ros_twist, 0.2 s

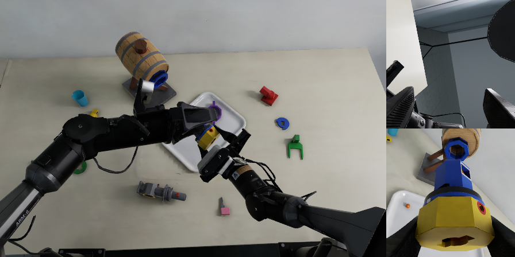R 302 -55 179, 83 46 -32, 56 -65 51, 62. L 256 -28 371, 23 -95 -20, -19 -25 95, 72. Camera 2 -4 857, 44 -1 -90, -3 -100 0

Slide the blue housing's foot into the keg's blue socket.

right_twist: {linear: {x: 0.075, y: 0.056, z: -0.041}, angular: {x: -0.13, y: -0.05, z: -0.03}}
right_gripper: {position: 0.049}
left_twist: {linear: {x: 0.000, y: 0.000, z: 0.000}, angular: {x: 0.00, y: 0.00, z: 0.00}}
left_gripper: {position: 0.073}
